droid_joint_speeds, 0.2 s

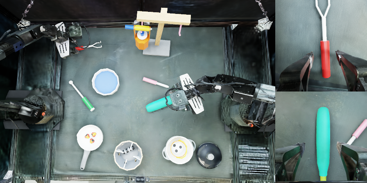R joints -22 -15 45 35 40 -66, 46 -141 111, -20 49 -85, 93 37 0, 59. L joints 72 5 37 -22 41 75, 306 316 26, 7 -30 -95, -98 -22 0, 42. Camera -3 -5 843, 11 3 -99, 1 -100 -3

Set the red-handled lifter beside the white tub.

[-0.01, -0.05, -0.07, -0.07, 0.11, 0.09, 0.09, -0.01, 0.05, 0.01, -0.03, -0.06, 0.03, 0.36]
